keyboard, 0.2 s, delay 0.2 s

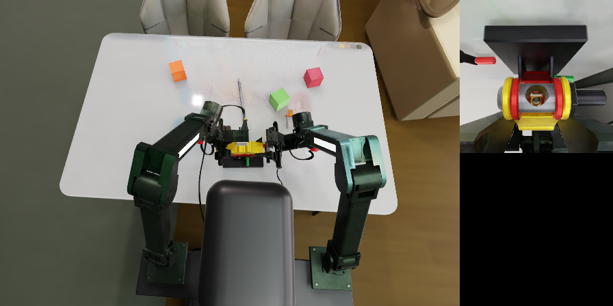R 94 861 329, -88 47 -1, 1 -1 -100, 45. L -6 857 328, 45 89 0, 0 0 100, 45. Camera 949, -1 94 34, 100 1 0

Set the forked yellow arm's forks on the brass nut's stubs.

R> z15 L> a3 f1 j1 z16
